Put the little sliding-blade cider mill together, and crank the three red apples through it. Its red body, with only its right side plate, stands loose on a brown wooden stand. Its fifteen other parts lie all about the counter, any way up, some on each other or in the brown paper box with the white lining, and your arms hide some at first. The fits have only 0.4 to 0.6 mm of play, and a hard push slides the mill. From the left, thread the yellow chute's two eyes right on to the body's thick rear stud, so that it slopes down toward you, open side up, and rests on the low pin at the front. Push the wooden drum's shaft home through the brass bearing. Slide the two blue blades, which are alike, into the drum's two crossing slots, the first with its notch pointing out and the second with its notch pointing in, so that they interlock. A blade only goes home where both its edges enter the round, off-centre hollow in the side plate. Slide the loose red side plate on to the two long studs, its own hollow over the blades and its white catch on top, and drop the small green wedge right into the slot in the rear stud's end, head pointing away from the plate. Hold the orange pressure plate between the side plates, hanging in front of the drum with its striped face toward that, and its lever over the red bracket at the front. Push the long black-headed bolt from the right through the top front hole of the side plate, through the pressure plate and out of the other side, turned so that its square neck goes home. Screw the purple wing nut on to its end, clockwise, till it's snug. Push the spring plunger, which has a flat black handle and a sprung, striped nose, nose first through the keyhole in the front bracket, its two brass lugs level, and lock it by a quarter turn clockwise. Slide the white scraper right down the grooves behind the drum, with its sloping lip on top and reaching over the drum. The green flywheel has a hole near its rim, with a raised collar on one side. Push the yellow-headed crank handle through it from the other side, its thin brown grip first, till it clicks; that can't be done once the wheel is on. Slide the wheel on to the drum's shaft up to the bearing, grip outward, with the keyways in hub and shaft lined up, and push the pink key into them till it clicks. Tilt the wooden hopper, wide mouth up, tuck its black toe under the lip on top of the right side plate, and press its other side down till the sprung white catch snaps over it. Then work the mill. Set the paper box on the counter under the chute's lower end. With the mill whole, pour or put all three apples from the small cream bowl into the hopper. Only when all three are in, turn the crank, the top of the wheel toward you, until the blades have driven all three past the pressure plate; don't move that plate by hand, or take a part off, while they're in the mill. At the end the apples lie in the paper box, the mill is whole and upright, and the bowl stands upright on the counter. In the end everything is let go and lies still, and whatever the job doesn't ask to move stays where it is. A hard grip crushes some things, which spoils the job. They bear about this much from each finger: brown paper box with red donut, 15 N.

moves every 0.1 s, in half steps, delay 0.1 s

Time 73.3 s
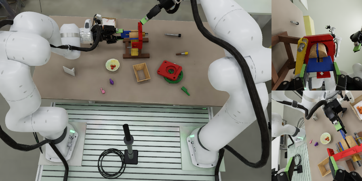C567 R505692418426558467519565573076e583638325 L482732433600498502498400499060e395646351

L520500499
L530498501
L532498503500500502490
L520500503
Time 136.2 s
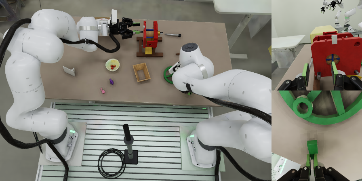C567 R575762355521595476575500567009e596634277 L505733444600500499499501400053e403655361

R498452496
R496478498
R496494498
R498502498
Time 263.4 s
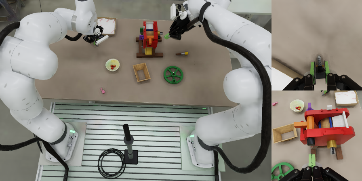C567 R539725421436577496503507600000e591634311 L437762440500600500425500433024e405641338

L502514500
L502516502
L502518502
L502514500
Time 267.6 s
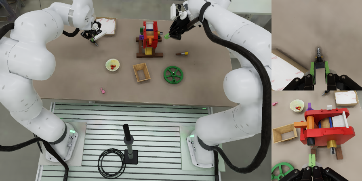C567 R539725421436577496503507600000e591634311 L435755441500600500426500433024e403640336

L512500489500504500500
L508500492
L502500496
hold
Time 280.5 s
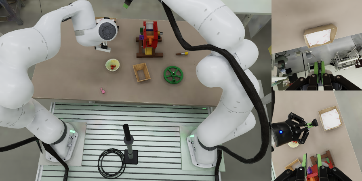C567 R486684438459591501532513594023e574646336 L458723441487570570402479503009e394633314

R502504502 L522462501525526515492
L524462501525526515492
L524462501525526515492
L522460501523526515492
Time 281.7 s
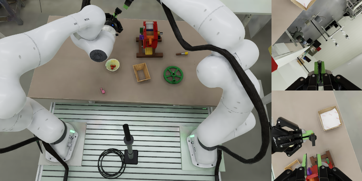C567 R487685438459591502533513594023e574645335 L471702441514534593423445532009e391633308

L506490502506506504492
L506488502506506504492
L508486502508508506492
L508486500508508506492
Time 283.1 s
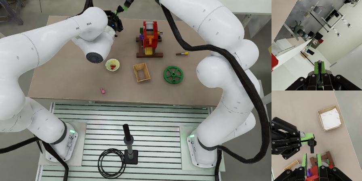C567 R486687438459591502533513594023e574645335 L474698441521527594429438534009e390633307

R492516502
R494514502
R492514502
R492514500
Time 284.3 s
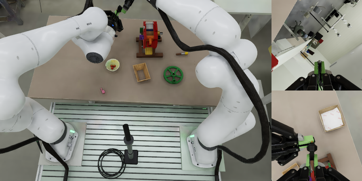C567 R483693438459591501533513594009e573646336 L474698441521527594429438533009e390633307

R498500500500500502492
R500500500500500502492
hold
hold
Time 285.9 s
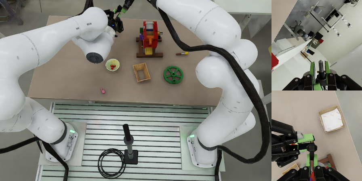C567 R483693438458591502533513594009e573646335 L474698441521527594429438534026e390633307

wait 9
L498498496
L498498492
L493492474
L490488460
R504492498504500496492 L490486452
R510482498508502492492 L490488458
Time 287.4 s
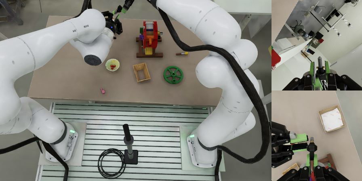C567 R483693438459591502532513594009e574645335 L473696436522527594429438534026e388633303

R522464489515506485492 L493496476
R531452483523506479492 L496500492
R539452476527508475492
R539458474527508475492
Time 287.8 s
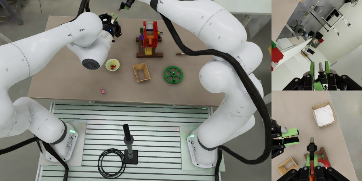C567 R489685436470594515536497593009e575642328 L472695432521527594429438534026e385633299

R541472474529506477492
R543476470529506477492
R544484460529506477492
R544488458529506477492
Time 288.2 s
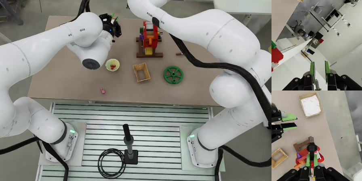C567 R499677429491592537537468587009e580635313 L472696432521527594429438534026e385633299

R546498456531504477492
R548504454531504477492
R546514448531504479492
R546518448529502479492
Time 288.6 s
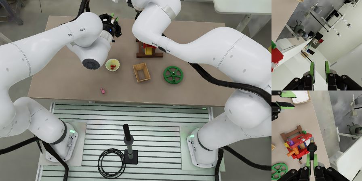C567 R507676421506584554533447578009e586633300 L472696432521527594429438534026e385633299

R528516467519500487492
R527520469518500489492
R532526464521500487492
R528528459521502487492
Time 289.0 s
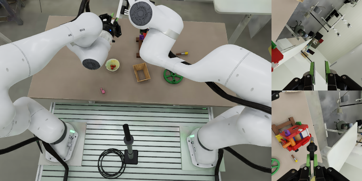C567 R514680414516573566526432569009e591632289 L472696432521527594429438534026e385633299

R528530457522500489492
R530532465521500487492
R530542463521500487492
R526544459522500489492
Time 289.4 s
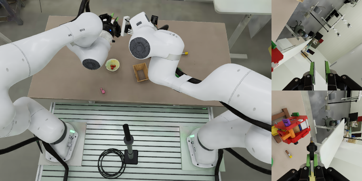C567 R521688403524558578518419556009e595634277 L472696432521527594429438534026e385633299

R524544465522500489492
R524552465522498489492
R520554465524498489492 L502500498498498498500
R519554469524498489492 L506500498496496496500
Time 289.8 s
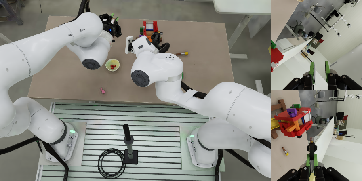C567 R526696396528543586511410542009e596636269 L472696432521528594429439534026e385633299

R517562469524498489492 L508500498496494496500
R513562477524498491492 L512500499492490492500
R509564482524500493492 L518504497485486489500
R503564488522500493492 L520502497485486489500
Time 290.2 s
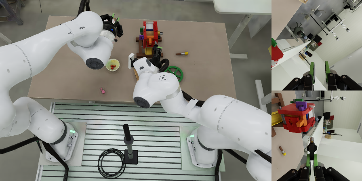C567 R528708391529528591504404528009e593637266 L473696431517531594424444532026e386633299

R496566498522498495492 L522502497485484487500
R490566506524498497492 L522504497483482485500
R492558508518500497492 L522504497485486489500
R483552517516500497492 L522502497485484487500
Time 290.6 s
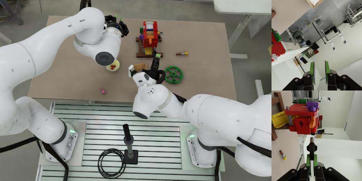C567 R527723391529511595500401512009e582635281 L478696430509541591415456528026e388633301

R475548525518498499492 L526504495481480481500
R478552533516498499492 L534502492477476481500
R484540541510500502492 L534502494477476481500
R490512533 L530504495477476481500
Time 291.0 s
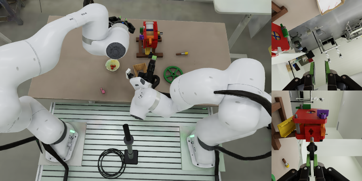C567 R523731396529502596500400502009e574635305 L483697428502552586407470520026e391633304

R495502520 L530504495477478481500
R502500508 L530502495477478481500
R502504504 L532500495479478481500
L532502495479478481500
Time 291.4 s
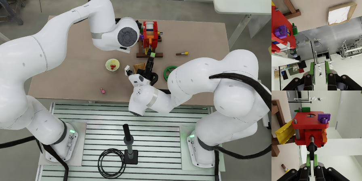C567 R522731401529500596500400500009e573637313 L489698426497567574401489506026e396633309

L532504495479476481500
L532504495477476481500
L532502495477476481500
L532500495479476479500
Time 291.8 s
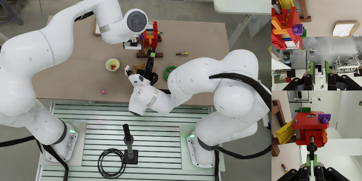C567 R522731400529500596500400500009e573637313 L494699425495577564400501491026e401634314

L532500495479476481500
L532502493479478481500
L534502494477476481500
L532502497479476479500
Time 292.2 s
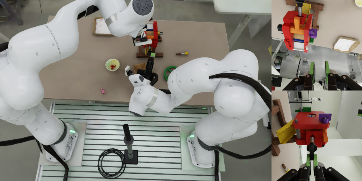C567 R523732400529500596500400500009e573637313 L500699422497587550404512473026e406635319

L532500497479476481500
L530502497479476481500
L530502495477476481500
L532502497479478479500
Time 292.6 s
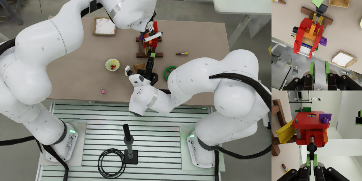C567 R523732400528500596500400500009e573637313 L507700420503594535413519455026e410637323

L530500497479478479500
L530500497479476479500
L528502499479478483500
L518502501487486489500
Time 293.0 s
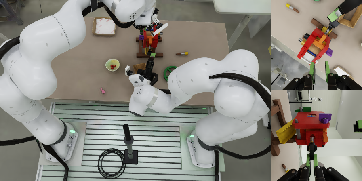C567 R523732400528500596500400500009e573637313 L513701419513597520426523436026e412639327

L516500501492488490500
L514498499492486490500
L516500501490486490500
L514502503490488490500
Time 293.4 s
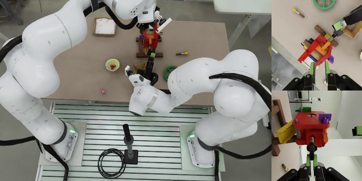C567 R523732400528500596500400500009e573637313 L516701418518597515433523430026e413639329

L514500501490490490500
L514500501490488490500
L512500503494490492500
L506502506
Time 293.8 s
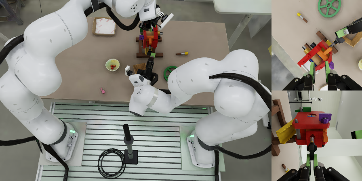C567 R523732400528500596500400500009e573637313 L519701417523597509440521423026e414640330

L500500506
L498500504
L498500504
hold
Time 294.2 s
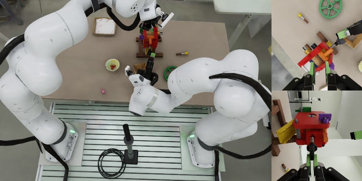C567 R523732400528500596500400500009e573637313 L519701417524597509441521423026e414640330

hold
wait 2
R500500500502498500492
R502498502
R504498502502496502492
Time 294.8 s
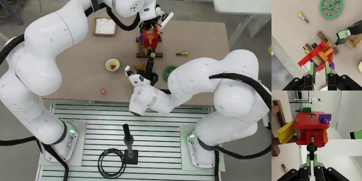C567 R523732401528500596500400500009e573637313 L519701417524597509441522422026e414640330

R500498506
R500500508502498502492
R501502514
R499502518
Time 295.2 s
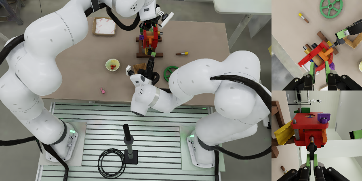C567 R523731402526499596501400499009e574636312 L519701417524597509441522422026e414640330

R497502512
R496500510
R498500510
R499500516
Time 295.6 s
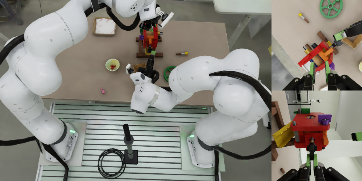C567 R523731405526499596501400498009e574637315 L519701417524597509441522422026e414640330

R499502514
R496502510
R496500504
hold
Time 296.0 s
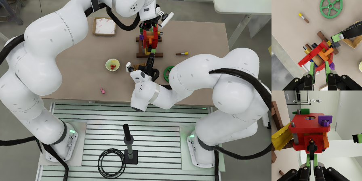C567 R523731407527499596501400498009e574637316 L519701417524597509441522422026e414640330

hold
hold
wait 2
R500500500
R500500500
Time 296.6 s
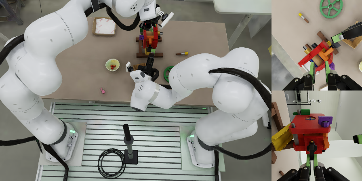C567 R523731407526499596501400499009e574637316 L519701417524597509441522422026e414640330

R500500506
R501500512500498500492
R500500510
R500500510
R501500512
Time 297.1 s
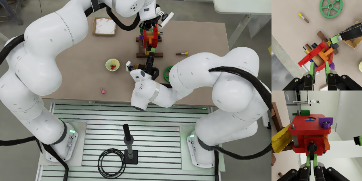C567 R523731408526499597501400498009e574638317 L519701417524597509441522422026e414640330

R501500514
R501500512
R500500506
R500500504
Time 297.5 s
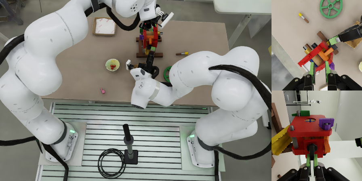C567 R523731410526499597501400498009e574638318 L519701417524597509441522422026e414640330

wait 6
R500502500500500506492
R500502500501500512492
R500504500499500522492
R498506500499500530492
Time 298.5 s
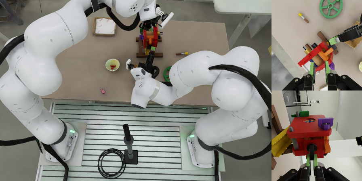C567 R523732411526500597508400498009e574638317 L519701417524597509441522422026e414640330

R498506500498500534492
R498506500500500536492
R498506500498500536492
R498506500500500536492
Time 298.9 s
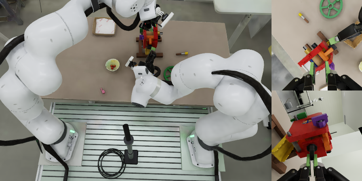C567 R523733411525507597533405498009e575636313 L519701417524597509441522422026e414640330

R496506500500500536492
R496506500500500536492
R496506500498498536492
R496506500498498536492
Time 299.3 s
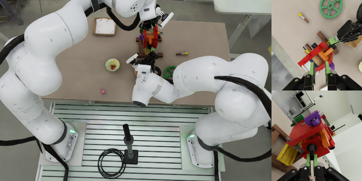C567 R522734411522514597559419498009e576635308 L519701417524597509441522422026e414640330

R496504500500498536492
R494504500500500534492
R494504500500500536492
R494504500500500536492
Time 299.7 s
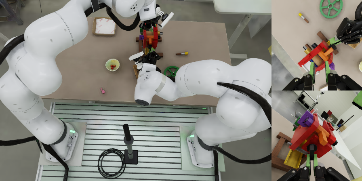C567 R521735411518519596578438498009e577634303 L519701417524597509441522422026e414640330

R494504500500498536492
R494504500500498536492
R494502500500498536492
R494502500500498536492
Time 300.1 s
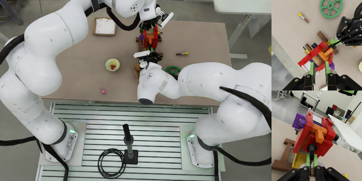C567 R520736411512523597592461498009e577634299 L519701417524597509441522422026e414640330

R494502500500498536492
R494502500500498536492
R492500500500500536492
R492500500500500536492
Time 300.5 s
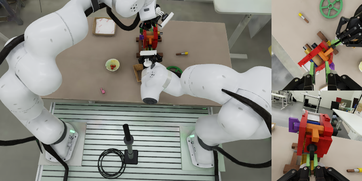C567 R519736411505526597599487499009e578634296 L519701417524597509441522422026e414640330

R494500500499500528492
R496500500499498522492
R498500500501498512492
hold
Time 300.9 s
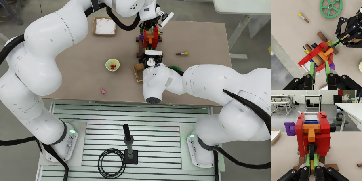C567 R518736411500526596600503499009e578634295 L519701417524597509441522422026e414640330

hold
hold
hold
hold
hold
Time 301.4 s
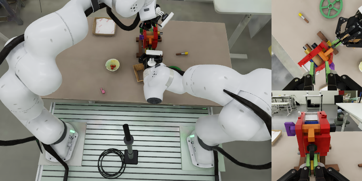C567 R518736411500526597600503499009e578634295 L519701417524597509441522422026e414640330

hold
hold
R498500500500500500516 L492494506
R498500500500500500516 L482488511
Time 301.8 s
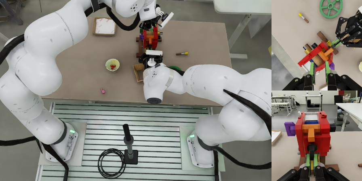C567 R518736411500526597600503499009e578634295 L519701418524597509441522422026e414640330

R500500500500500500515 L463476524
R502502498498500500506 L449470530
L463478524
L467478522
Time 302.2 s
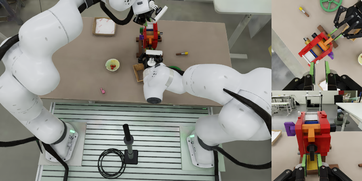C567 R518737411500526596600503499024e578634296 L511696423524597510441522422026e412639330

L463476524
L457474526
R500498492 L465478520
R499496488 L477482515
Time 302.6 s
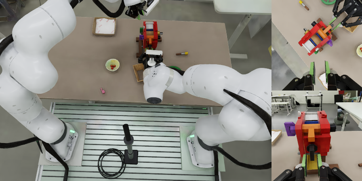C567 R518736411500527596600503499024e579634294 L503691428524597510441522422026e410639330

R507488470500504500500 L483488513
R512482455498508502500 L492496506
R528472449492518506500 L506502496
R542468454488526509500e530508417 L506502498
